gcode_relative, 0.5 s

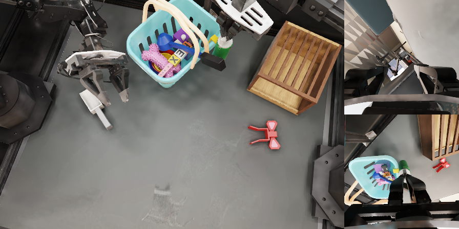R 260 -69 170, 0 2 -100, -55 -84 -2, 9. L 45 144 167, -78 -56 -28, 55 -40 -74, 59. Camera -115 -29 700, 28 8 -96, 24 -97 -1

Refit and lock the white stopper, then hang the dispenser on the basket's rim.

T1 G91 G1 X0.0 Y-1.7 Z-2.0 A-0.4 B0.3 C-0.1 S29.8
T2 G91 G1 X0.0 Y0.0 Z0.0 A0.0 B0.0 C0.0 S59.7
